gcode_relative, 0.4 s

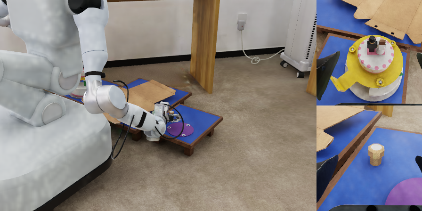R 415 -295 152, 91 31 -27, 32 -95 0, 100. L 403 369 317, 18 -74 -64, -97 -24 0, 100. Camera -823 -1100 959, 73 51 -46, 58 -82 0

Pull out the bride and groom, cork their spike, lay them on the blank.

T1 G91 G1 X28.5 Y8.0 Z-15.2 A-0.1 B0.2 C0.2 S53.2
T2 G91 G1 X3.4 Y-21.1 Z-24.7 A0.0 B-0.1 C0.2 S57.8
